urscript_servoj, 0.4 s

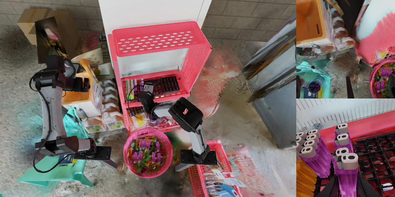R joints 50 120 61 31 33 32, 404 30 66, 89 22 -39, 13 -96 -24, 22. L joints 12 76 98 -84 7 11, 272 347 303, 47 -2 -88, -2 -100 1, 98. Camera -161 -19 981, 48 2 -88, 4 -100 0
servoj([0.8739, 2.0899, 1.0659, 0.5366, 0.5756, 0.5502]) # right
rq_move(199) # right
servoj([0.2162, 1.3268, 1.7030, -1.4683, 0.1228, 0.1989]) # left
rq_move(0) # left

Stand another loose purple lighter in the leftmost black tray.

servoj([0.8519, 2.1004, 0.9981, 0.6079, 0.5584, 0.5085]) # right
rq_move(213) # right
